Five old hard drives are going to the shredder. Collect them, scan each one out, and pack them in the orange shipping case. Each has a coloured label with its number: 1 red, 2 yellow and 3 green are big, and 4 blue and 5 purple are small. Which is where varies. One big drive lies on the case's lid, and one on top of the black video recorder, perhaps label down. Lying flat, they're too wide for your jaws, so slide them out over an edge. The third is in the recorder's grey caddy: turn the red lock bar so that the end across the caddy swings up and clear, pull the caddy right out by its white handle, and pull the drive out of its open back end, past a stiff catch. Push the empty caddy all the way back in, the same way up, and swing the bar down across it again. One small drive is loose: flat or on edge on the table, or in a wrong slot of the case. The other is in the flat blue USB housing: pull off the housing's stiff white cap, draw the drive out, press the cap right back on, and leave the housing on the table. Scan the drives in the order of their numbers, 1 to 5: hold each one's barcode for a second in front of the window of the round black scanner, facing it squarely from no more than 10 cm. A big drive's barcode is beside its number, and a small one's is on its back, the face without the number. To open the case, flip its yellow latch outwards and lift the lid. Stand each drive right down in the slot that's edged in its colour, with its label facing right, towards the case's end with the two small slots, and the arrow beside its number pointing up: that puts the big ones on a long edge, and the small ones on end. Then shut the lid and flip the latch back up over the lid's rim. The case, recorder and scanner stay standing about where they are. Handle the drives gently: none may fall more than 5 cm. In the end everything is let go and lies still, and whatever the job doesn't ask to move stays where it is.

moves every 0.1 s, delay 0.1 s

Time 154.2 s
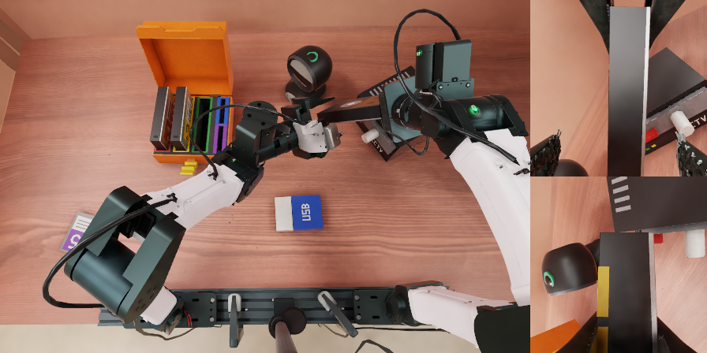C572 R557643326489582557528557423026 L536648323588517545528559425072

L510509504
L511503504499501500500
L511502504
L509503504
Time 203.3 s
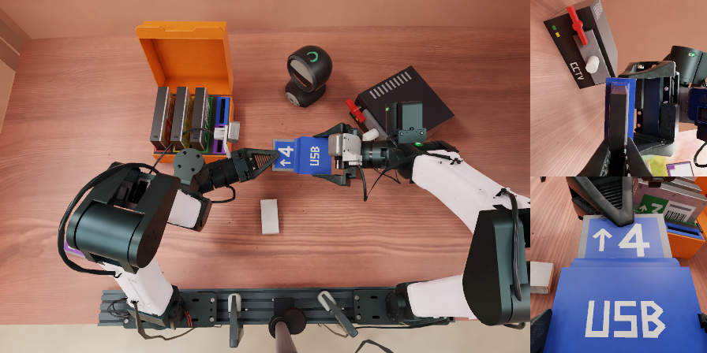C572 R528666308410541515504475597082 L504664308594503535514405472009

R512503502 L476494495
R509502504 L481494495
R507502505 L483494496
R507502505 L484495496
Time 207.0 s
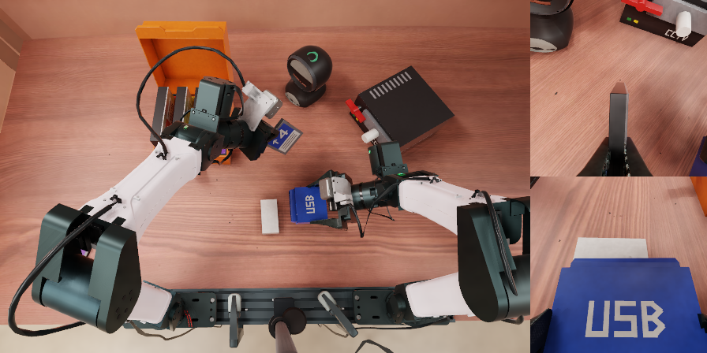C572 R526686286413549496495498600082 L506663322562571533559486420009

R502529489496500494490 L500521522519520548492
R501523487495500495490 L500520521517521548492
R500516487496500496490 L498518521516521549492
R500511488497500497490 L498517521515521549492
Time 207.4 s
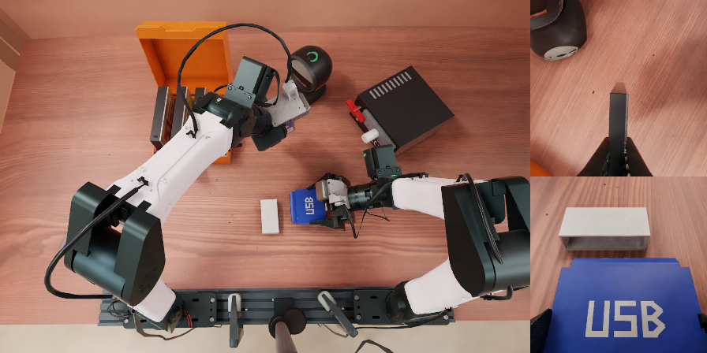C572 R526692286415552497495499600082 L508666327534587535537522410009

R500509488497500497490 L497516521514521550492
R500509488497499497490 L496515520513521550492
R500509488497499497490 L496513520512521551492
R500509488497499497490 L495512519511521551492
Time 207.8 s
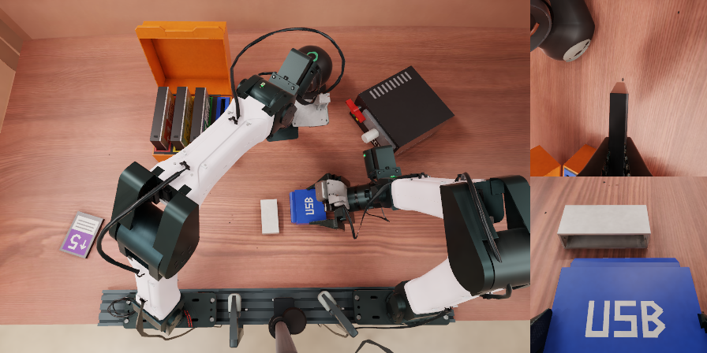C572 R526692285415552496495500600082 L510667333502591542500542409009

R500507490498500498490 L496510520511520552492
R500504495 L496508519510520552492
R500501498 L498507518509519553492
L498505517509519554492
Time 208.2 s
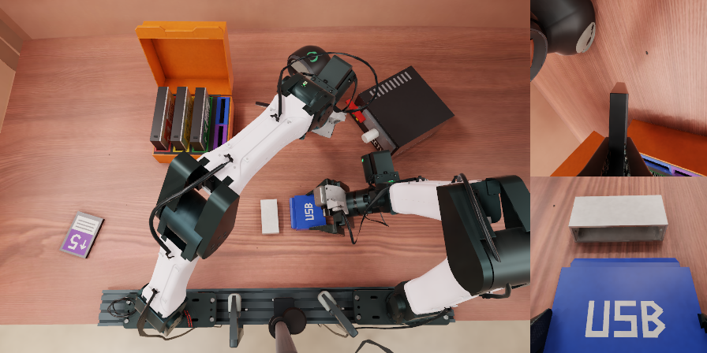C572 R526694283416554495495502600082 L511669338472581552460540417009

L500503517509518555492
L499501515508517556492
L500500514507515557492
L500498513506513558492
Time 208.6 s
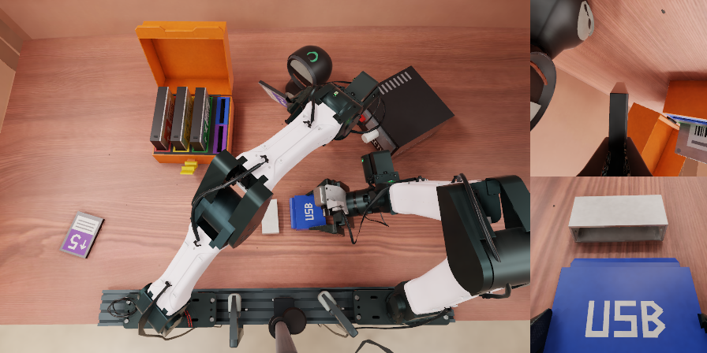C572 R526694283416554495495502600082 L512670344450558564431519430009

L500498509505509549492
L500498505504506541492
L500497502504504528492
L501498499504502519492
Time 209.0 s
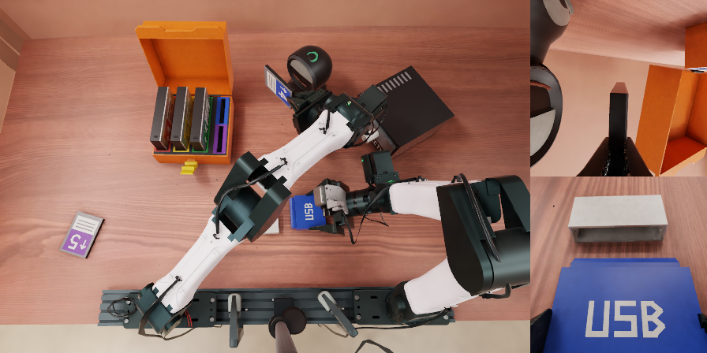C572 R526694283416554495495502600082 L512669347439537570423493437009

L502501497503502514492
L503504496503501511492
L502506495502501510492
L502507494501501510492
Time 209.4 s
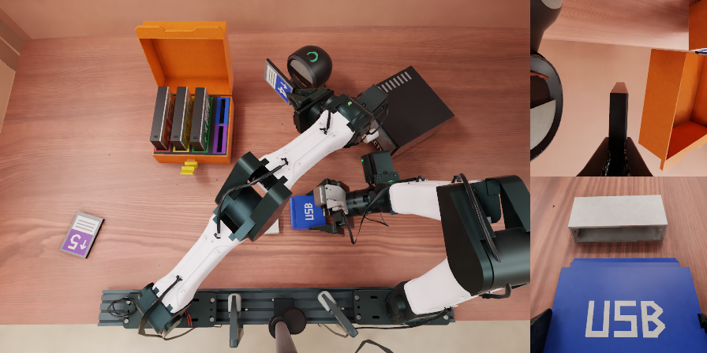C572 R526694283416554495495502600082 L512667348438533571423491437009

L502508495501501508492
L500509496500500506492
L498507498499500505492
L498504500
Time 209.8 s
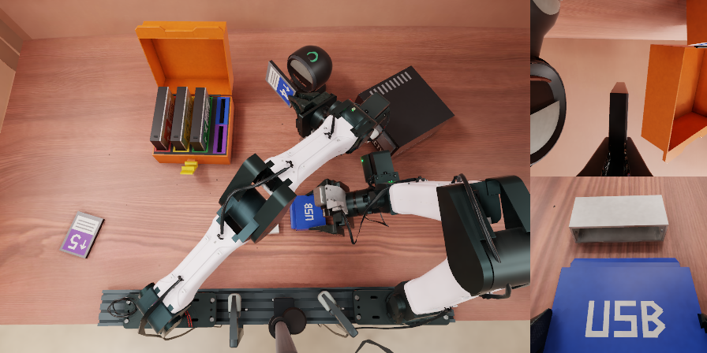C572 R526694283416554495495502600082 L513669347437528572423485438009

hold
hold
L500498501
L500498501
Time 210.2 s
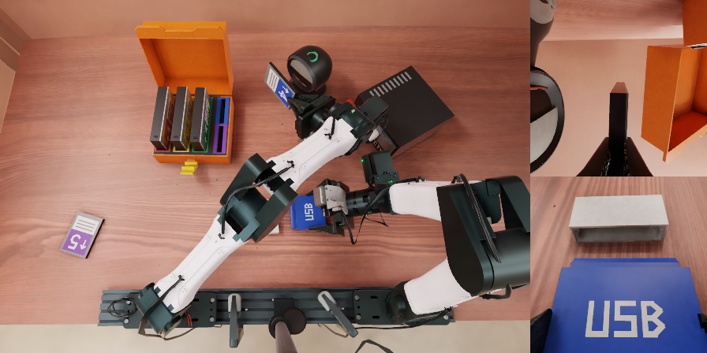C572 R526694283416554495495502600082 L513670347436528572423484438009

L500498500
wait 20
L496494496
L493489492
L490479487501499497492
L489470484503498494492
L484469486507494486492
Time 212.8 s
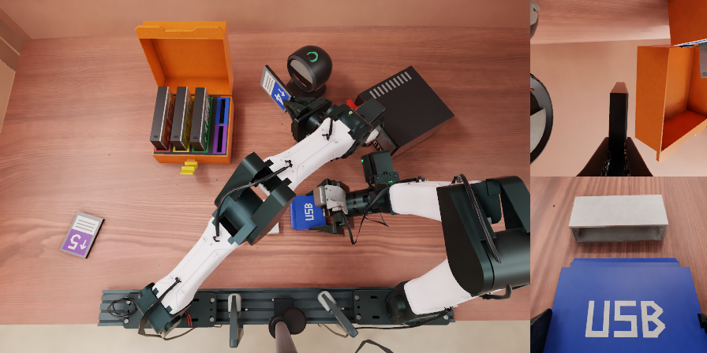C572 R526694283416554495495502600082 L509666343435529571424482438009

L480474489510491480492
L478483493514486470492
L476490495516482464492
L478493500518479458492
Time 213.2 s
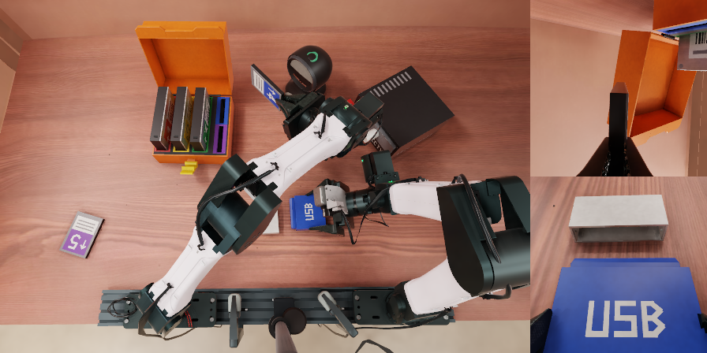C572 R526694283416554495495502600082 L504658339436536568429507430009

L481494501519477456492
L482494500519476455492
L481494498518474455492
L478495498517472456492
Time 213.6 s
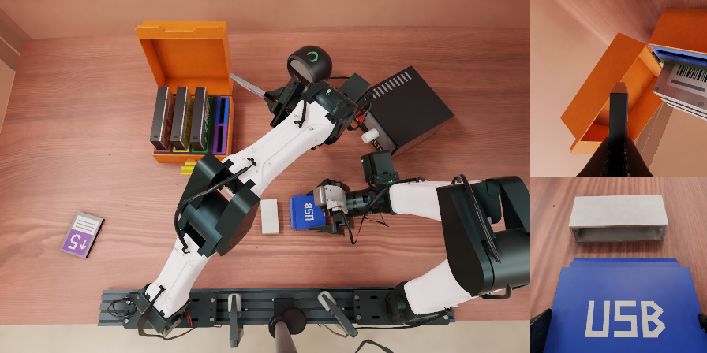C572 R526694283416554495495502600082 L498655339440551562458546422009

L478494499517471456492
L479495498516470456492
L481495498515470456492
L482495498515469456492
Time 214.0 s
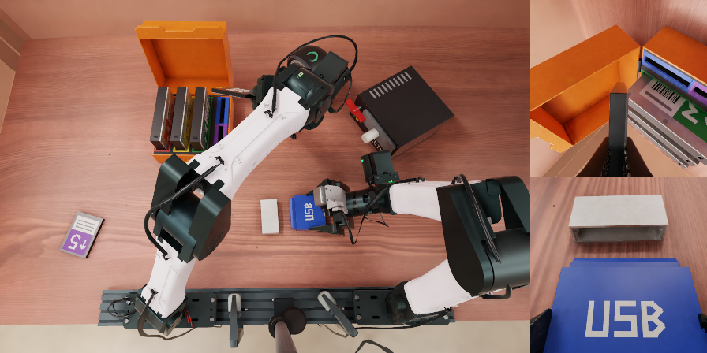C572 R526694283416554495495502600082 L490652338447565555506567426009

L483495498515469456492
L484495499514468456492
L485494499513468457492
L485494499512468457492
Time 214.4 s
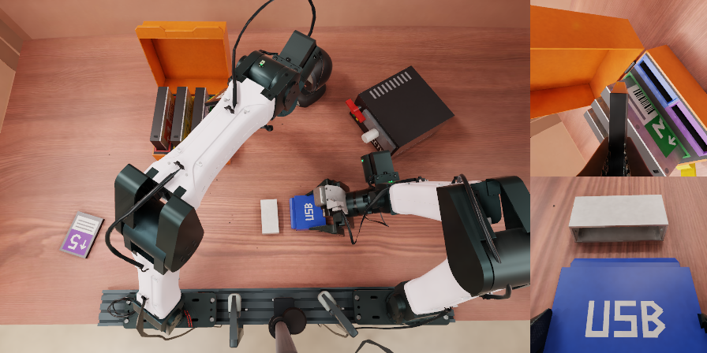C572 R526694283416554495495502600082 L484648338460576552555565447009

L486494499511468457492
L486494499511468458492
L487494499510468458492
L491497499507474465492
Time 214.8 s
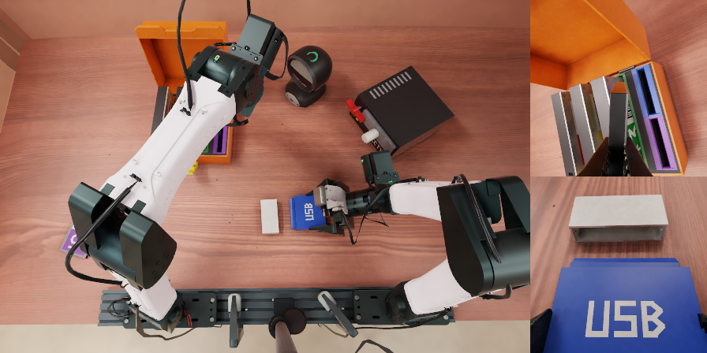C572 R526694283416554495495502600082 L477645337475581552589541479009

L495498499505480472492
L501501500502488482492
L503503501501493488492
L503507503500496493492
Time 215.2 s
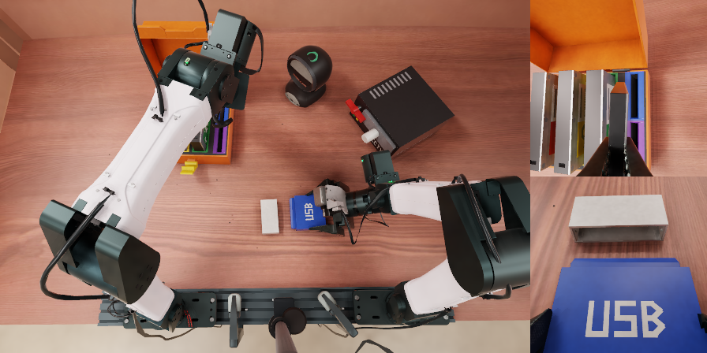C572 R526694283416554495495502600082 L475644337483583553597523496009

L501510505500498495492
L499518508500499496492
L498526511499499497492
L497532511
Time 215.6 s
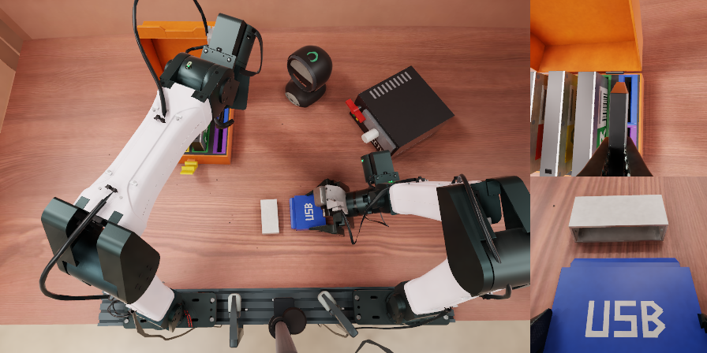C572 R526694283416554495495502600082 L475647338485583554598520498009

L498535512
L498535509497500499492
L499534507495501500492
L499528505495501500492
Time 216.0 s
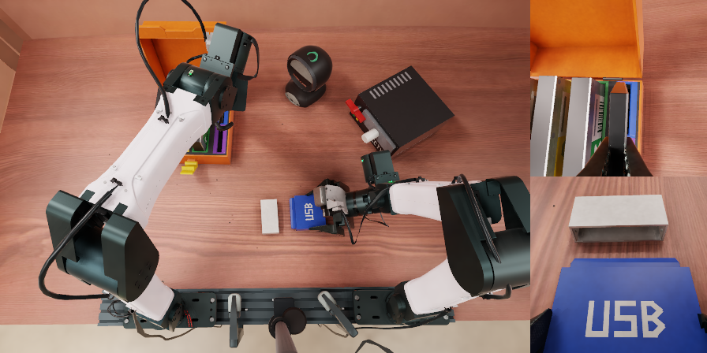C572 R526694283416554495495502600082 L475653341485582556598518500009

L500522505496501500492
L500518505496501500492
L500517504496501500492
L500517504496501500492
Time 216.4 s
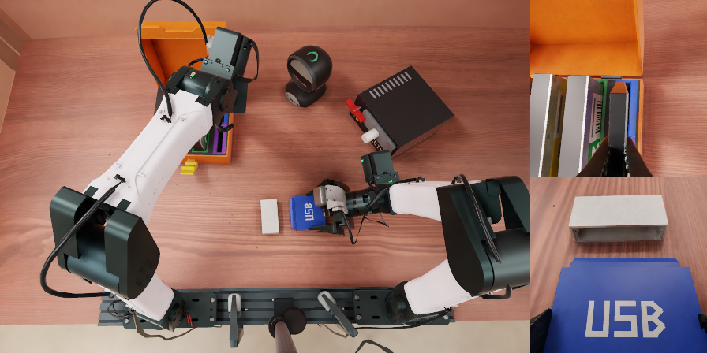C572 R526694283416554495495502600082 L475654341485582555598518500009

L500517505496501500492
L501514504497501500492
L501507503
L501500502
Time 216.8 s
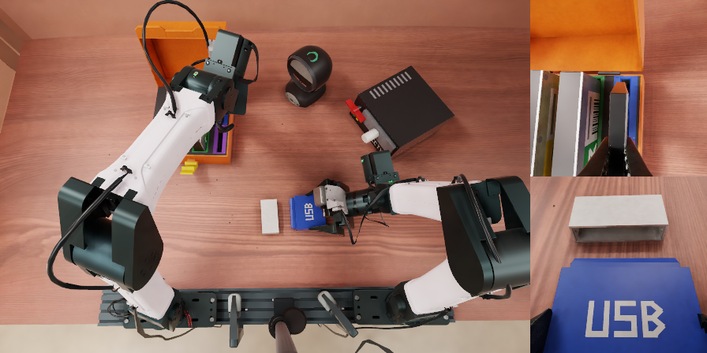C572 R526694283416554495495502600082 L475659342485584552598518498009

L500498501
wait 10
L501499502
L501499503
L502499506
L503499509
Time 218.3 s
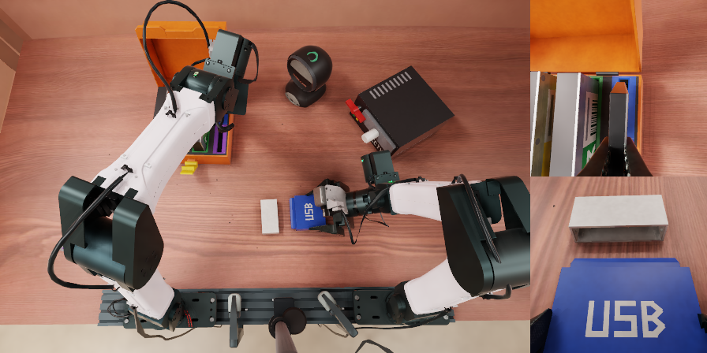C572 R526694283416554495495502600082 L475659342486584552598518498009

L502499509
L501503505
L500506502
L500508502499500501492
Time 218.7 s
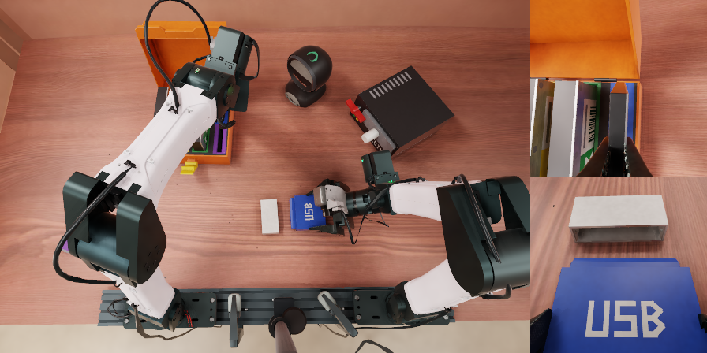C572 R526694283416554495495502600082 L475658344486583554598518498009

L500511500
L499514498497500502492
L499514497
L498515496
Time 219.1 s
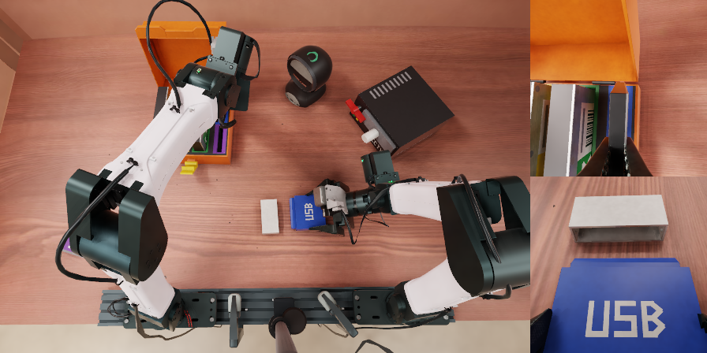C572 R526694283416554495495502600082 L476659345486583554598517498009

L498516495497500502492
L498516494496500502492
L498515495497500502492
L498515495497500502492
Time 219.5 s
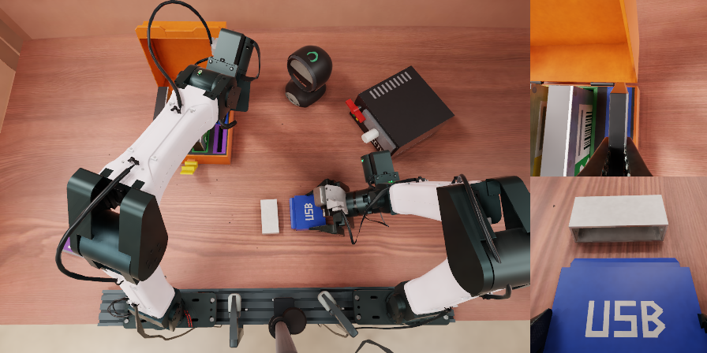C572 R526694283416554495495502600082 L476660345486583554598517498009

L498514494497500502492
L498513494497500502492
L498512495497500502492
L499511495497500502492
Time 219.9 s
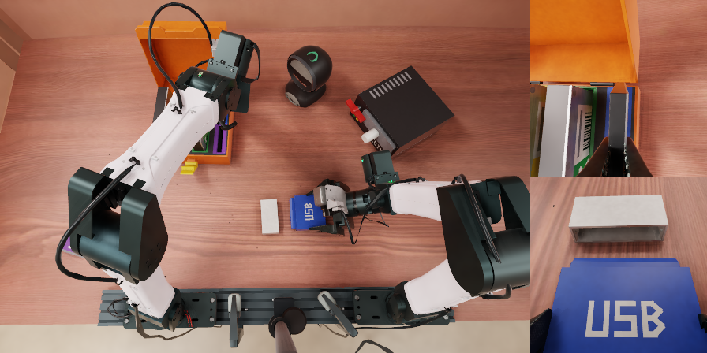C572 R526694283416554495495502600082 L475662345485583553598518498009

L500508496
L500503498
hold
hold
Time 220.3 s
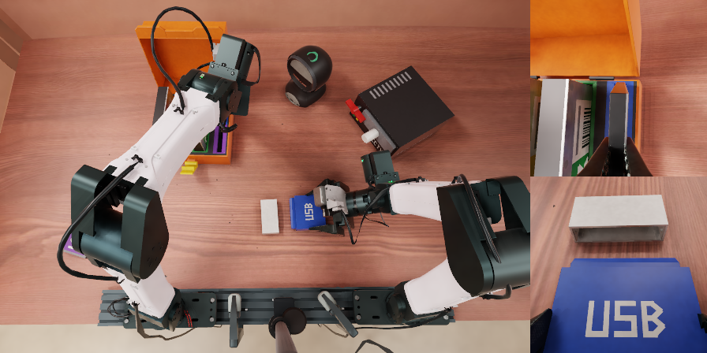C572 R526694283416554495495502600082 L475664344485584552598519498009

hold
L499498498500500499492
L499495497500500498492
L499492496501500497492
L499492496501500497492
L498493493500500495492
L497493491500500492492
L497493490499500492492
L497493495498500491492
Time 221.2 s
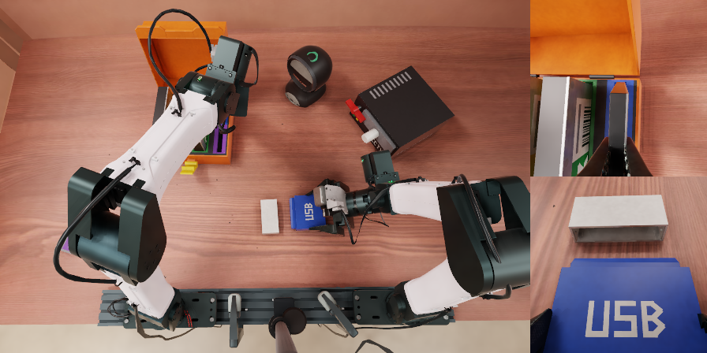C572 R526694283416554495495502600082 L474664343488584552599516498009

L499492499496500491492
L499491500497500492492
L500493502496500492492
L501496503495500493492
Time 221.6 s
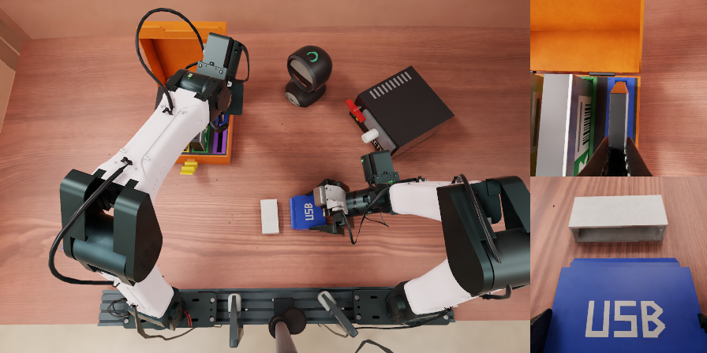C572 R526694283416554495495502600082 L473663343492586550599511498009

L500498504494500493492
L500500505494500493492
L500501506494500493492
L500503506495500494492
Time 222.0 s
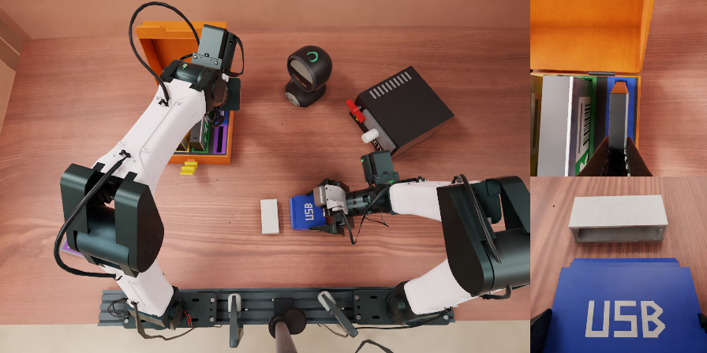C572 R526694283416554495495502600082 L472664345495589545600507498009

L500504507495500495492
L500503507495501495492
L499502507496501495492
L499502508496501495492
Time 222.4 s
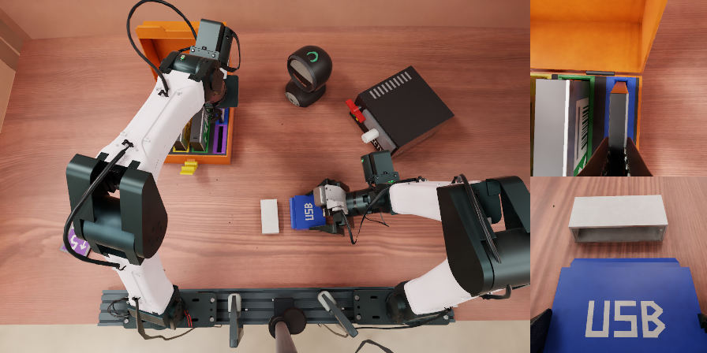C572 R526694283416554495495502600082 L472666346497592540600504498009

L499501508496501496492
L499501509497500496492
L500501507498500496492
L500501505499500497492
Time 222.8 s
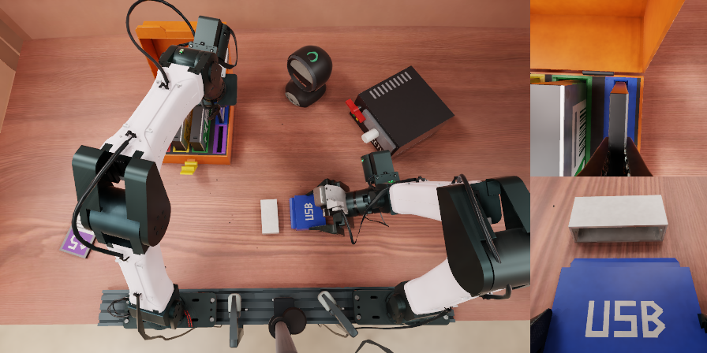C572 R526694283416554495495502600082 L471669347499594535600502498009

L500501504
L499503502
L499506501498500498492
L499508501
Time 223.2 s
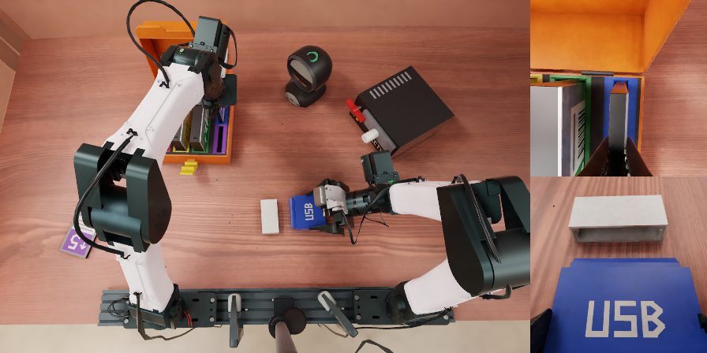C572 R526694283416554495495502600082 L471670347499594535600502498009

L499510501
L499510501
L499510501
L499510502
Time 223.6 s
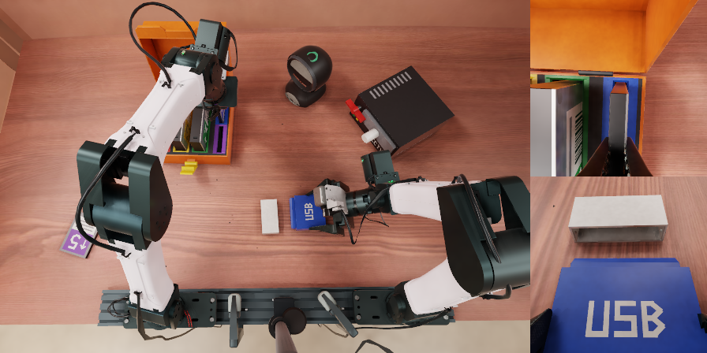C572 R526694283416554495495502600082 L471672347499594534600502498009

L499511502
L499510502
L499508502
L499507502
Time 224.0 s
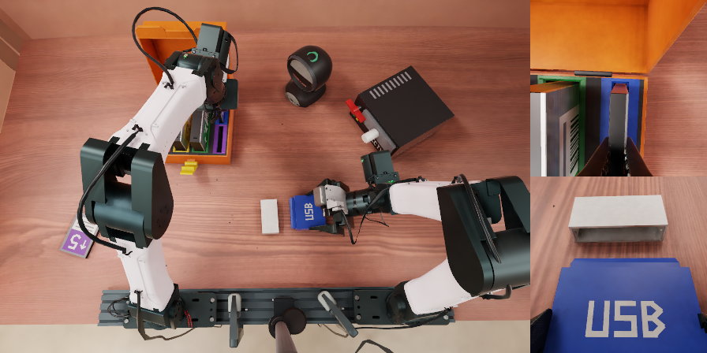C572 R526694283416554495495502600082 L471675347499594534600502498009

L499507502
L499507502
L498507501
L499507501
L498507501
L498507501
L498507501
L499507501
R498499499499499499490 L498507501499500498518
R495497499499499498490 L498507501499500498518
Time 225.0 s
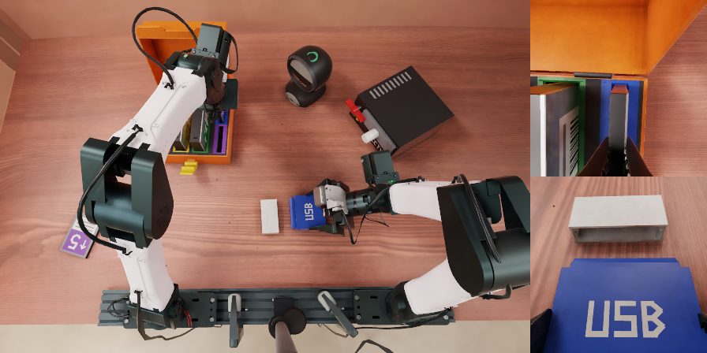C572 R526694283416554495495502600082 L471675347499594534600502498013

R490494498499499497490 L499506501499500498513
R487494496499499495490 L501502501
R488498497498500494490 L505479504503501498500
R490504498497502494490 L507460506505501499500
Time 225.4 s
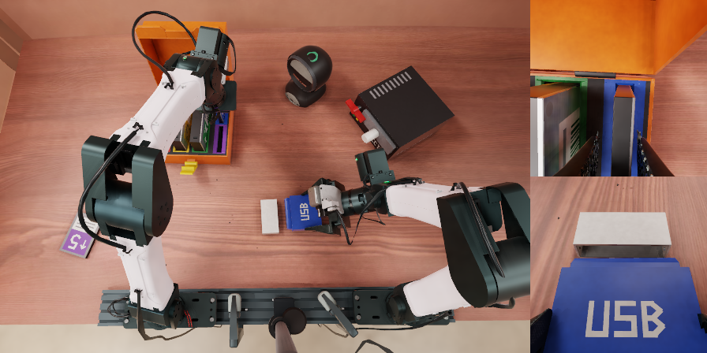C572 R522691282417555493492501600082 L470677347500595532600501498026

R494507500498502495490 L508440504505503499525
R497508500498502496490 L511423505508505498525
R499507499498502497490 L509440492505513496511
R500507499498501497490 L508459480502521494500
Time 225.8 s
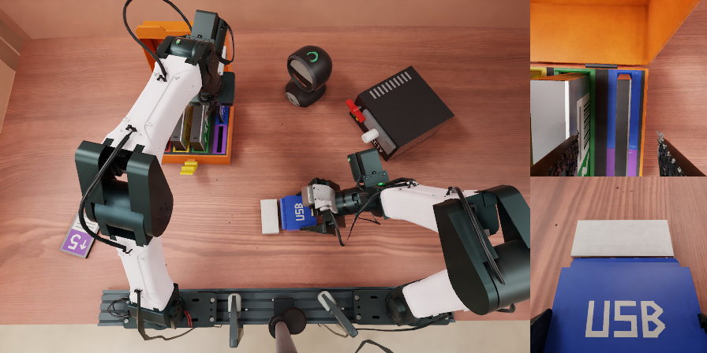C572 R520691283417556494493502600082 L471665346501595530600501495050

R501507497498501497490 L514480465501533490500
R501508497498501497490 L517497454501541487500
R501508497498501497490 L521508446503547483500
R501508497498500497490 L525512441505550480500
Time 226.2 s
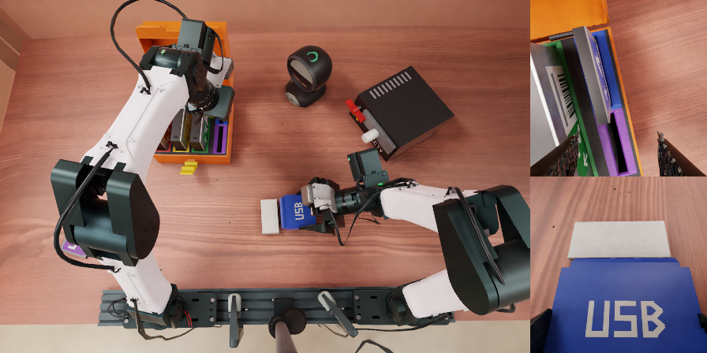C572 R520691283418556494494502600082 L474668332520595522592489462050

R502507496498500497490 L527507436510550478500
R502506496 L528501434515550475500
R501505497 L528495431521548473500
R501504496 L527492431524546471500
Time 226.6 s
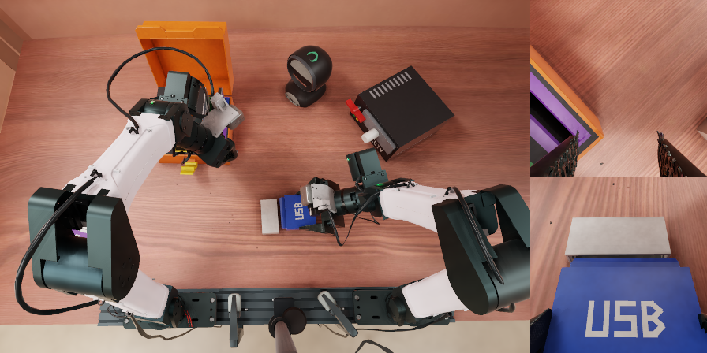C572 R520692283419558494494502600082 L479677309549587512561476424050

R501503497 L526491431527541471500
R501501497 L526490434529538470500
R501501498 L524491444527531473500
R501501498 L522493455525525476500
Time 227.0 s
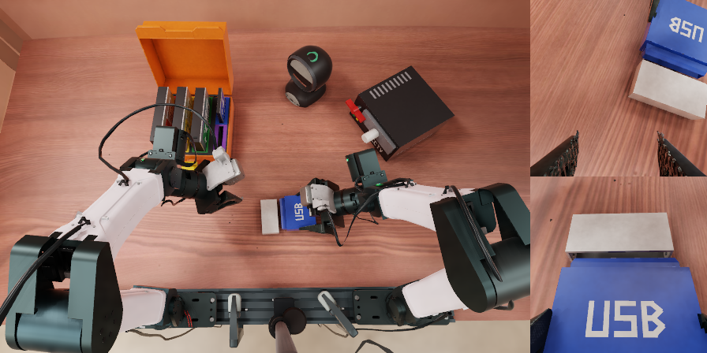C572 R520693283419558494494503600082 L484681286573569506523484404050

L519497472519517482500
L517501483513511487500
L514500492508506491500
L511501493502504494500
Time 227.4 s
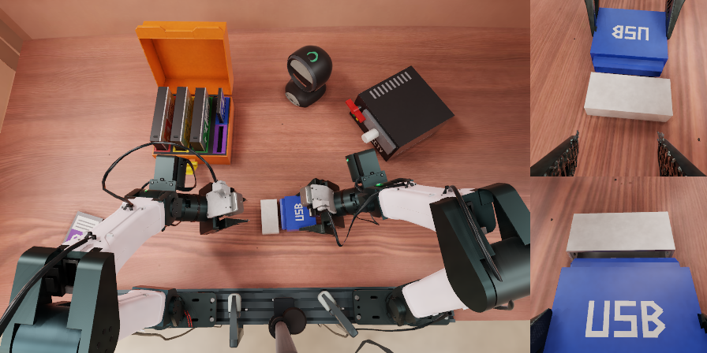C572 R520693282419558493494503600082 L487684280581558508510500401050

L509499494499503495500
L508496496499502496500
L507494496500502496500
L507494496499502497500
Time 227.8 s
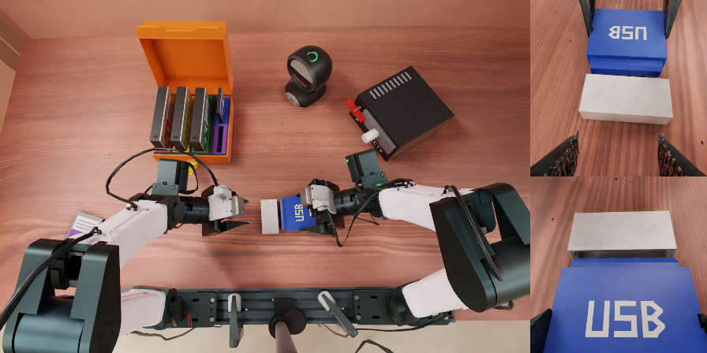C572 R520693282419558493494503600082 L488685280582557508509500400050

L506493497499502497500
L506493497499502497500
L505494499500501497500
L503495500
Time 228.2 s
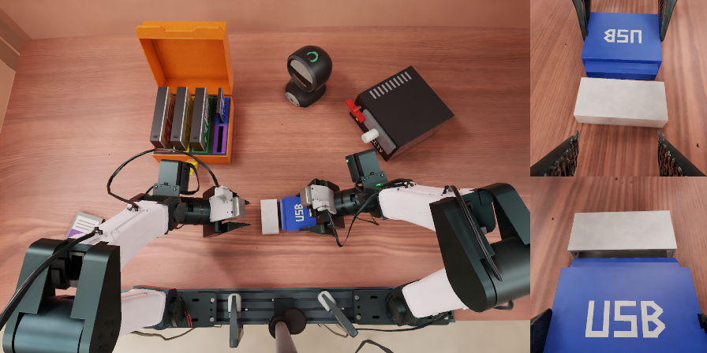C572 R520693282419558493494503600082 L489685279583555506508499400050

L502496500
L501497501
L500497501
L500498502
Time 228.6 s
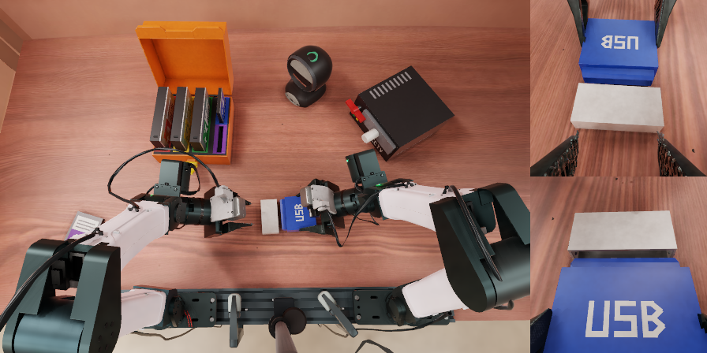C572 R520693282419558493494503600082 L490684278584554506508499400050

hold
hold
hold
L501504501
R500501499 L502508501
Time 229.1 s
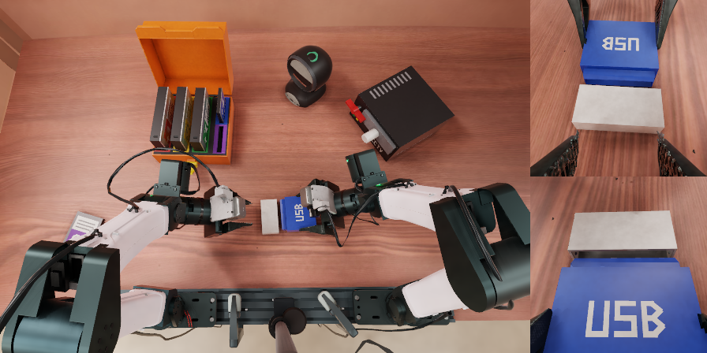C572 R520693282419558493494503600082 L490683279584554507508501400050

R500502499 L504518499498501501500
R500503498 L505529495495502501500
R500503499 L506532493494501501500
R500503500 L506529492494501501500
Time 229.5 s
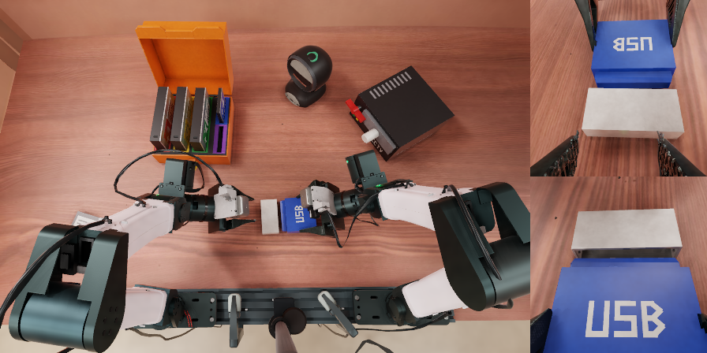C572 R520693281419558492494504600082 L492688281585553507506504400050

R500503501 L507522492494500502500
R501503501 L507518492494500502500
R501503501 L507513493495499502500
R501503501 L506512494494498503500
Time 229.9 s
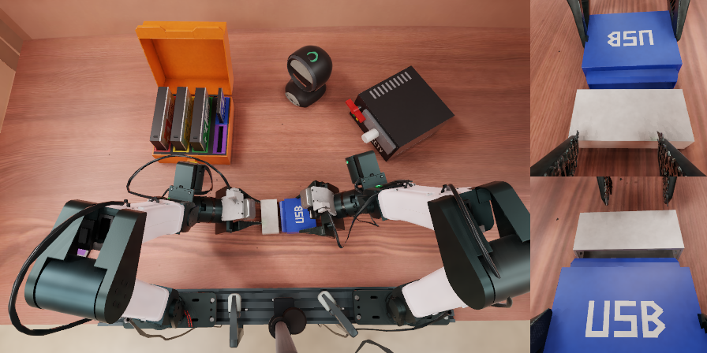C572 R520694281418557492493504600082 L496692281585552505504505400050

R501503501 L506512494494498503500
R501503501 L505512495494498504500
R501502501 L504513495494497504500
R501501501 L504513495495497504500
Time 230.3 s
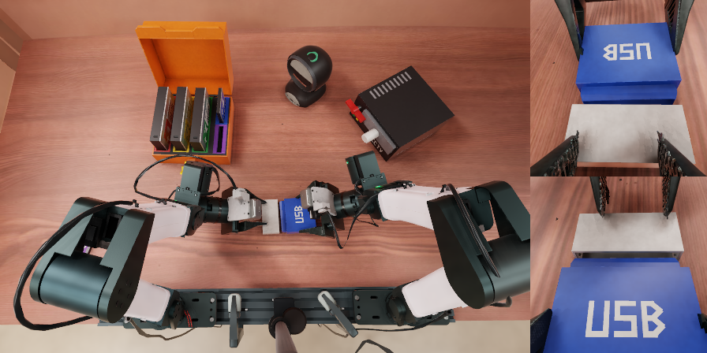C572 R520694281418557492493504600082 L499691281586551505503504400050

L503514495495497504500
R500500502502501499490 L501514495494497505500
R499498503 L500513496494498505500
R499500501 L498513497495498505500
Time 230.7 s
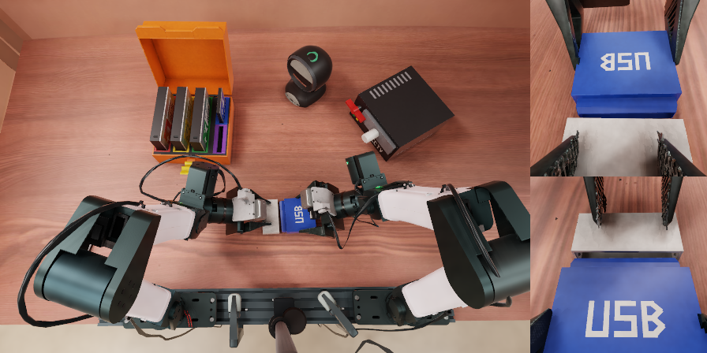C572 R520694281418557493493503600082 L501691280586551504503503400050

R499501500499501498490 L497513498496498505500
L497513498496498505500
L497513498496498505500
L497513498496498505500
